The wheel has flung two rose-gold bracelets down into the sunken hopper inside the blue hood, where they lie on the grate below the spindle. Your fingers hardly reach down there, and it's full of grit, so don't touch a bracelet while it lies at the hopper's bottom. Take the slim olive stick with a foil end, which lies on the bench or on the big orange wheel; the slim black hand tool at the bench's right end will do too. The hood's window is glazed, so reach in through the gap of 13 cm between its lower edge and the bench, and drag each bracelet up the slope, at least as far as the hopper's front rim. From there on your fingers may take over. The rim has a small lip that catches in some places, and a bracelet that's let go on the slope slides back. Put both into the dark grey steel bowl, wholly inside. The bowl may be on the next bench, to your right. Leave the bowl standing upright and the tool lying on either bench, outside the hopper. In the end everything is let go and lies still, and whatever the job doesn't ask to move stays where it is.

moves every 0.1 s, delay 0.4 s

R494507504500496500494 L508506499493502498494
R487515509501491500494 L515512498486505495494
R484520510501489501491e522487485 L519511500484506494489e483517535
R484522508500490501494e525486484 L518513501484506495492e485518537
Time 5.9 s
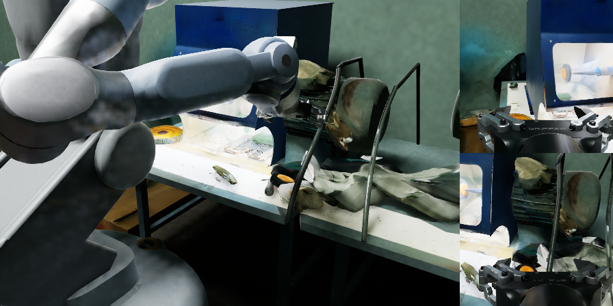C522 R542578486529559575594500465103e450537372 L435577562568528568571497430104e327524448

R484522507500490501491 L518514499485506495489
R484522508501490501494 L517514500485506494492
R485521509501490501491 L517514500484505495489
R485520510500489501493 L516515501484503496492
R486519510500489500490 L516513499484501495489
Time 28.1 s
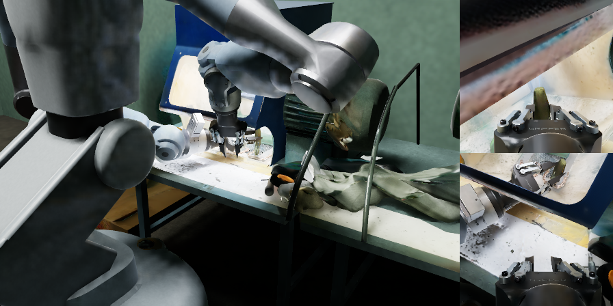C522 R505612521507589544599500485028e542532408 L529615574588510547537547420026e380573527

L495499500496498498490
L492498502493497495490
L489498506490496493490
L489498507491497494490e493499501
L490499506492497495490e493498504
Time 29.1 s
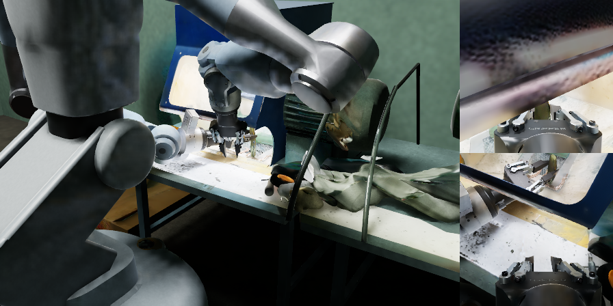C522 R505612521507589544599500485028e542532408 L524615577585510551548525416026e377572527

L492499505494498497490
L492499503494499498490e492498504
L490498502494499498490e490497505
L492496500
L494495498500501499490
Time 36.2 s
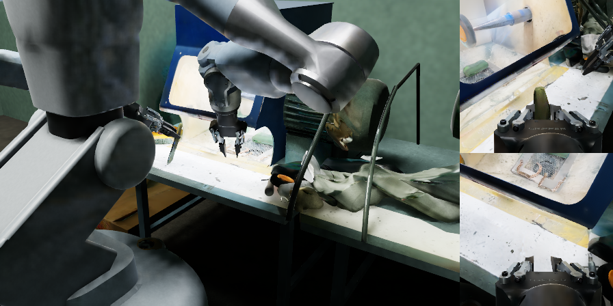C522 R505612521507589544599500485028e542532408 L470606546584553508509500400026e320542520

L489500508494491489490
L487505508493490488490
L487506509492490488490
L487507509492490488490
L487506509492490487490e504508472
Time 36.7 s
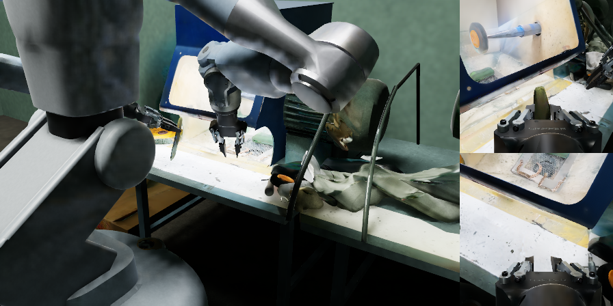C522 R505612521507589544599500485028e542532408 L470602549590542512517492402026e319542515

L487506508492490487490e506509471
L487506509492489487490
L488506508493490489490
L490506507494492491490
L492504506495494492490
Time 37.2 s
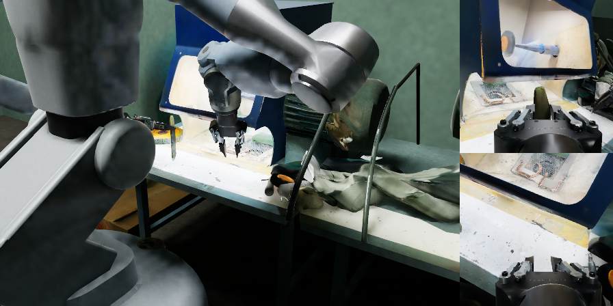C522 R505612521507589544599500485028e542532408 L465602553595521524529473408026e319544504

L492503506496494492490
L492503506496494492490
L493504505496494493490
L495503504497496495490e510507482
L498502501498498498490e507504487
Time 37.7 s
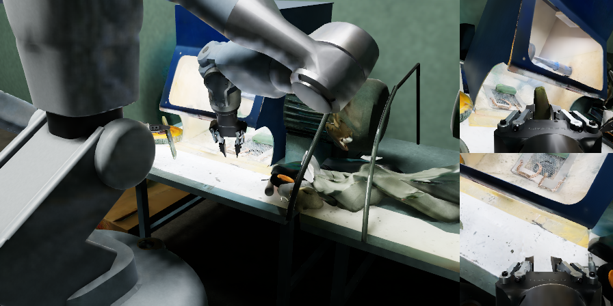C522 R505612521507589544599500485028e542532408 L460603556593505536535457417026e323549494

L497503502
L498502501
hold
hold
hold
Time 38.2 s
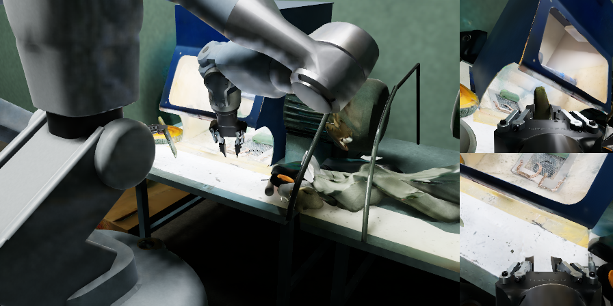C522 R505612521507589544599500485028e542532408 L458603558591499542536450421026e327552489

L511503506500501500490
L524505512499501499490
L531505515499501499490
L532506513499502499490
L533502512501502500490e525520507
L536498510504502501490e526519506
L523497507503500501490
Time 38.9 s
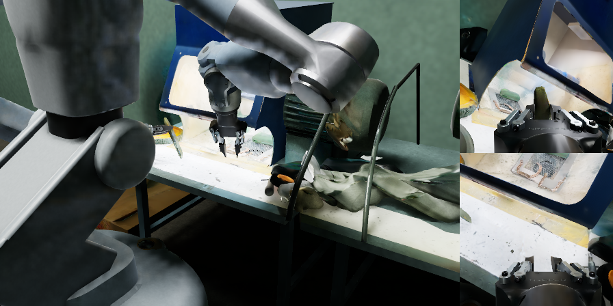C522 R505612521507589544599500485028e542532408 L464605561591499542535449422026e331555490

L515496502505500502490
L515497497509501503490
L518494497510501503490
L518494498510500504490
L515494496510500503490
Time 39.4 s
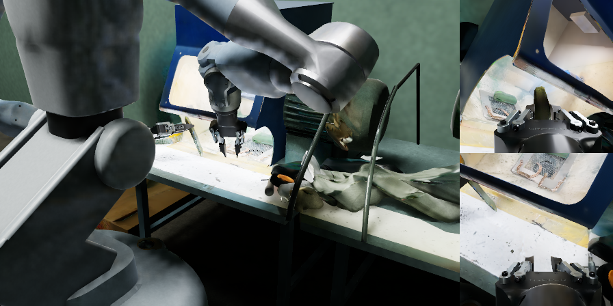C522 R505612521507589544599500485028e542532408 L477605566592499540535453419026e341563494

L514494494510501503490
L516494495511501503490
L519493496512500503490
L520494496512500503490
L519496496511501504490
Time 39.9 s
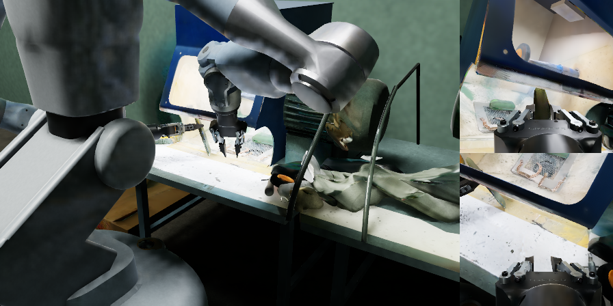C522 R505612521507589544599500485028e542532408 L485604565592499539537471412026e345565495

L522496499510501503490
L525496501510501503490
L530499507506500502490
L532502513502499502490e524510520
L525502511e516506521
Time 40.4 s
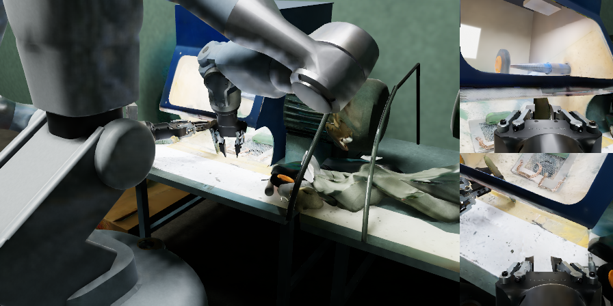C522 R505612521507589544599500485028e542532408 L494602563593498538537492408026e350568496

L522506513498498504490
L522513519494495507490
L525507518494494504490
L523504515496494502490e522505512
L513503508497496501490e510501516
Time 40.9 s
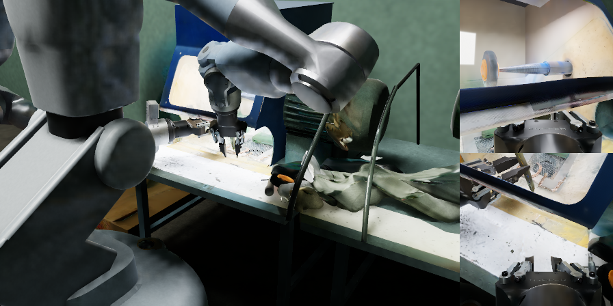C522 R505612521507589544599500485028e542532408 L507603568592500539539500408026e360572503

L515502500504498502490
L516504498508497503490
L515502496506498502490
L509504501504499500490e507500517
L504505507503499499490e504498523
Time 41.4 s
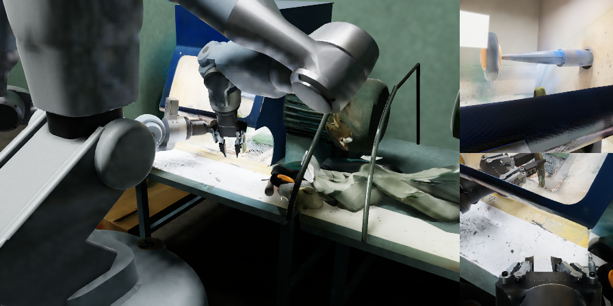C522 R505612521507589544599500485028e542532408 L516607575588509547548497412026e369575507

L503506506503501499490
L505505503503501500490
L506506502503500502490
L508503500504499503490e506499513
L508503500504499503490e505498516
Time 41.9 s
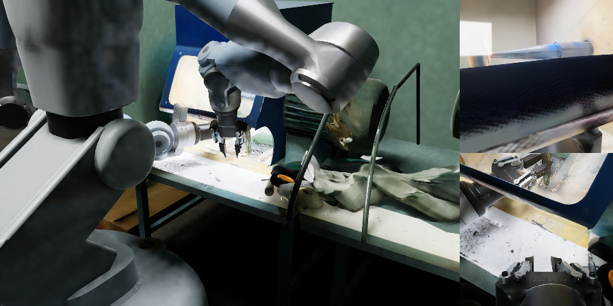C522 R505612521507589544599500485028e542532408 L520609577586506551551505414026e373575512

L506502499503501502490
L503502500
hold
hold
hold
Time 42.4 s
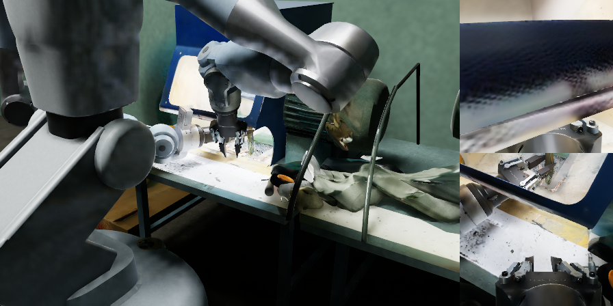C522 R505612521507589544599500485028e542532408 L522611578585506552551511415026e376575517

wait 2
L501506499501500502490
L502512499501500503490
L501509500499499501490
L500503500497499499490
L496500501494499498490e494497509
L492498500493499496490e490496511
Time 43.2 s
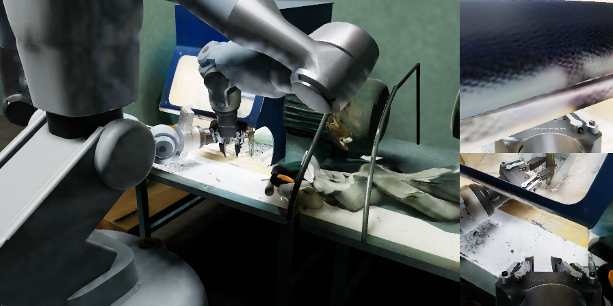C522 R505612521507589544599500485028e542532408 L523613578585507551550514415026e376574518

L492495495493502498490
L492494492493504499490
L492492490494504498490
L492493491494503497490
L493493489495503497490
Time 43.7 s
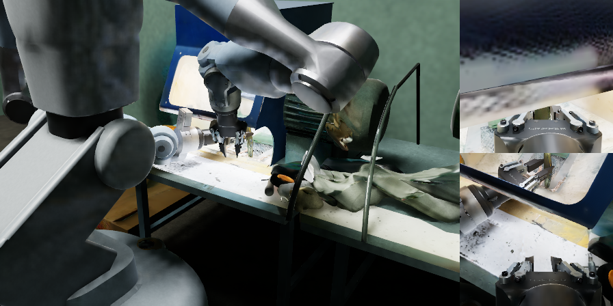C522 R505612521507589544599500485028e542532408 L521614578585509552551505414026e375574520

L493493490496503498490
L495493488498504499490
L496493487501504500490
L495492486501504500490
L495492484500504499490
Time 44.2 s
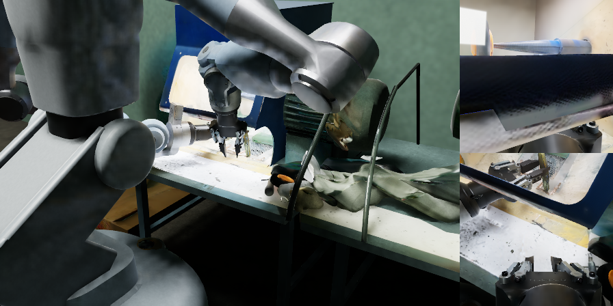C522 R505612521507589544599500485028e542532408 L518610574589510545546495411026e367572521

L494492485500504498490
L494493485500504497490
L493493487500504497490
L493494487501503496490
L494494488501503497490
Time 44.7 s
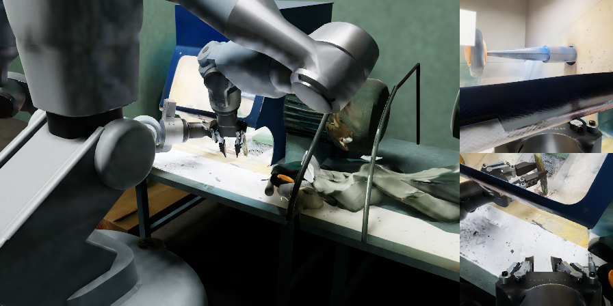C522 R505612521507589544599500485028e542532408 L515607568592509539539495408026e362570522

L495497488501503498490
L496495489503502498490
L498496487505502499490
L498497488506502500490
L498497489506502501490
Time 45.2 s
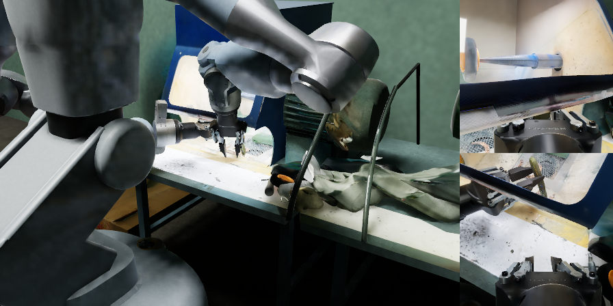C522 R505612521507589544599500485028e542532408 L512604562594504533534495406026e358569522

L498498489507502500490
L498499489508502500490
L497502489508502500490
L497503488508502500490
L496504488508502501490
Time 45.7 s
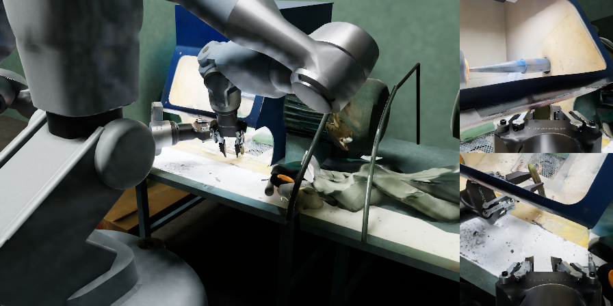C522 R505612521507589544599500485028e542532408 L511602556595500530530505405026e356568521

L496504489508502501490
L496504491506502501490
L496505492504502502490
L496506493503502503490
L496505493501502504490
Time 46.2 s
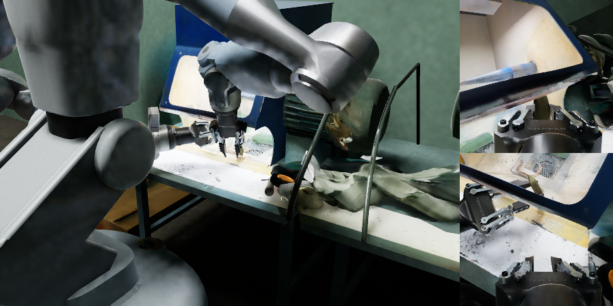C522 R505612521507589544599500485028e542532408 L510602550597496526526521406026e355568521

L493503493499502503490
L490502492498502501490
L486502487500503501490
L484502481503504502490
L483502478502505502490
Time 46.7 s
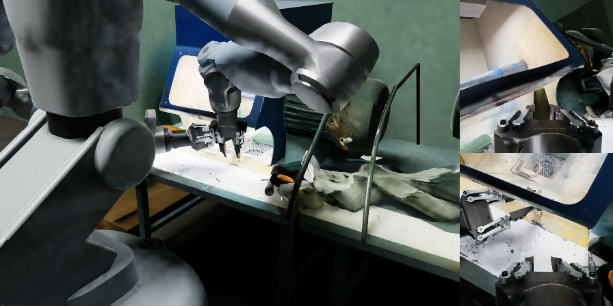C522 R505612521507589544599500485028e542532408 L508604547598499522521527406026e353567522

L483502479500505502490
L484501482496504503490
L484499484491502504490e481490496
L482499486491502504490e480489494
L479499487492501503490
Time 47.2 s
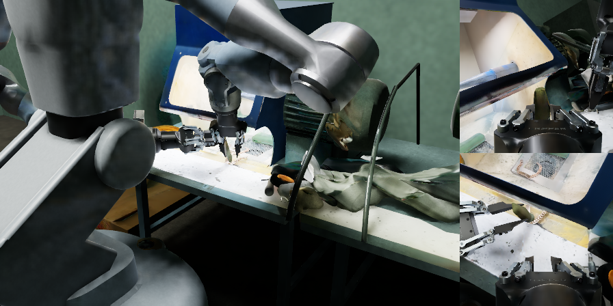C522 R505612521507589544599500485028e542532408 L501605540599501516515530406026e346563523

L476499488493501502490
L475499484493502502490
L474500484494502502490
L474500483495502501490
L479498485497502500490
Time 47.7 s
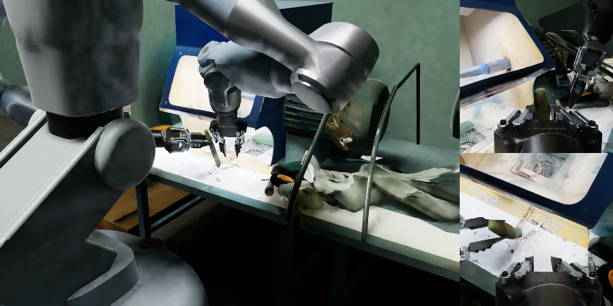C522 R505612521507589544599500485028e542532408 L492605533599508511509519402026e337557522

L484497487
L497490496498500499490
L507484503
L497480513496497499490
L482480520493494499490
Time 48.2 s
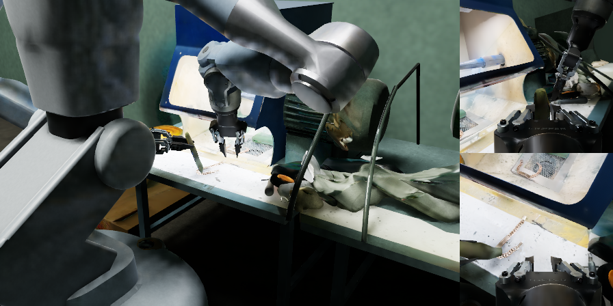C522 R505612521507589544599500485028e542532408 L481605526599511507506511401026e328550523

L484487513495496500490
L483494512497497499490e488486498
L478498517498497499490e488485498
L475504518
L484503512499499500490
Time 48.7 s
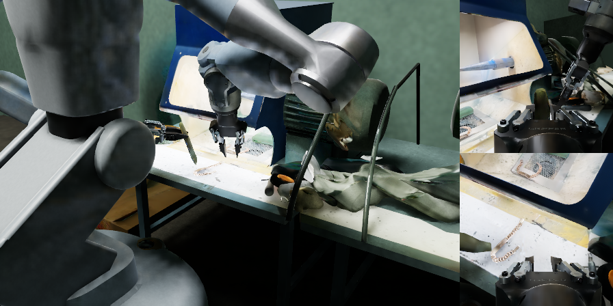C522 R505612521507589544599500485028e542532408 L477598530599511511510504401026e324544524

L489503507
L490502506498499500490
L488503508
L489502507
L491502506499500500490e496497495
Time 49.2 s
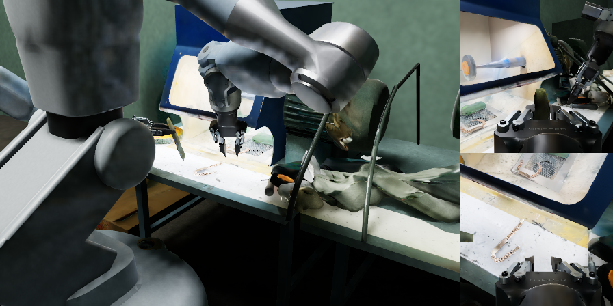C522 R505612521507589544599500485028e542532408 L468598537599511513513501401026e319538525

L493501505e496498493
L493500506499498499490
L494500505
L494501505
L494500506499500500490
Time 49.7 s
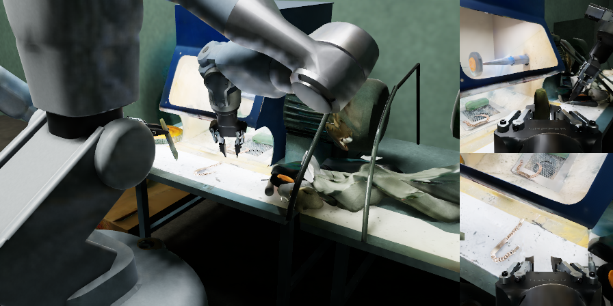C522 R505612521507589544599500485028e542532408 L463599539599511513513500401026e317535526

L497500503
L499500502e499501494
Le499502494
hold
hold
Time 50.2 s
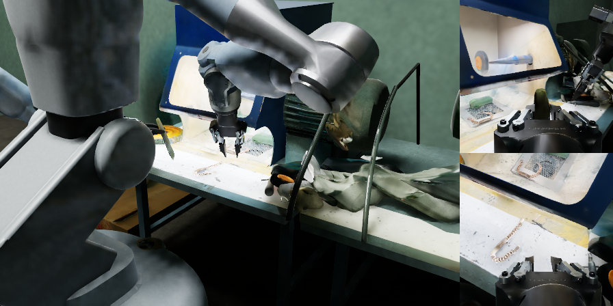C522 R505612521507589544599500485028e542532408 L460600541598511514514498401026e316534525

hold
L502501502499500507490
L504502503499500514490
L507495503499502515490
L509494502499502515490
L509495503499502514490
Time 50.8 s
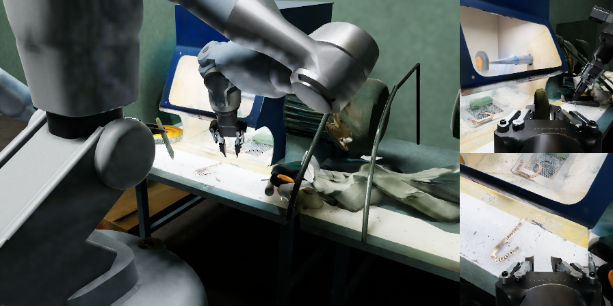C522 R505612521507589544599500485028e542532408 L460601542598514514514498401026e316533525

L509496502499502514490
L508499503499502515490
L509498503499502514490
L510500503500502514490
L509503503499502515490
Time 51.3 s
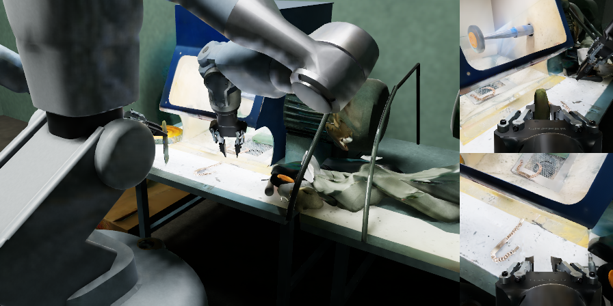C522 R505612521507589544599500485028e542532408 L461604543590543511513499401026e315527532

L509504502499501508490
L509506502
L510507501
L511507502
L511507502
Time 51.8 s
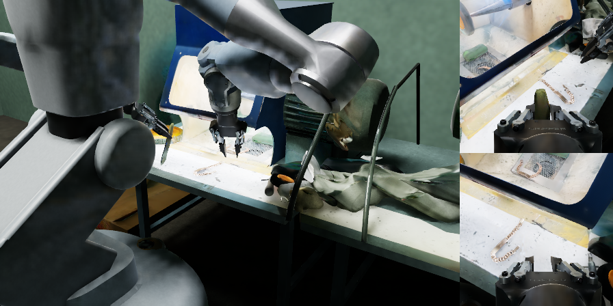C522 R505612521507589544599500485028e542532408 L465606545575566507510500400026e320532536

L511508502
L510508503e512508508
L509508503e511506510
L501499504498497497490
L494489505496494492490
